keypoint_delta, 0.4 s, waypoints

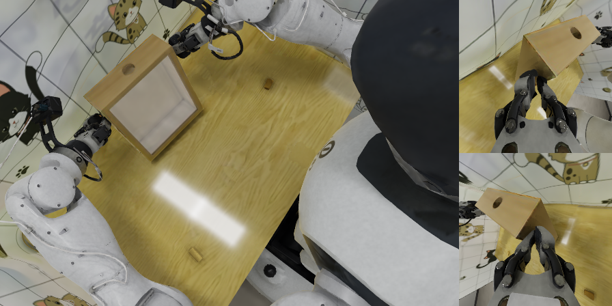R -135 768 440, -80 58 -16, 23 54 81, 0. L -287 769 255, 19 63 76, 83 -51 22, 0. Camera 1023, 0 97 23, 100 0 0

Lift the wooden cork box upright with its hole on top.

R496493490505502488505503487 L510496511512496499513498500
